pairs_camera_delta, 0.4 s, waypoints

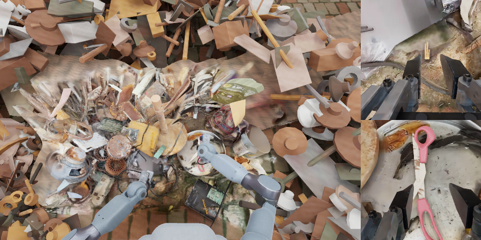R 151 183 1486, 4 6 100, 99 9 -5, 45. L -182 387 1437, 13 8 99, 96 25 -15, 23. Camera 1551, 0 -47 -88

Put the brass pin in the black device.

R: position x=+0 y=+0 z=+0 rotation rx=+0.1 ry=+0.0 rz=+0.0 grip=+1 | L: position x=+0 y=+12 z=+17 rotation rx=-4.1 ry=-0.8 rz=+2.0 grip=-1
